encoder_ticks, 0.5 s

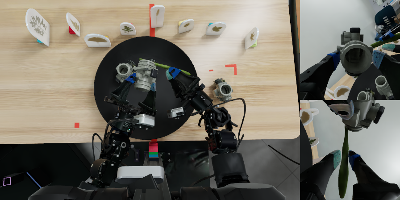R joints -6 12 -7 72 -60 -27 52, 306 -54 209, 68 70 21, -3 -26 97, 13. L joints 23 -8 21 97 37 17 -26, 274 20 245, 88 -42 21, -21 -75 -62, 59. Camera 146 1 850, 12 1 -99, -2 -100 -1
1984,2189,1974,2871,1364,1742,2634,13,2312,1961,2288,3154,2474,2240,1755,59

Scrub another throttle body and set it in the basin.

1951,2226,1996,2995,1390,1831,2615,0,2312,1961,2288,3154,2474,2240,1755,18
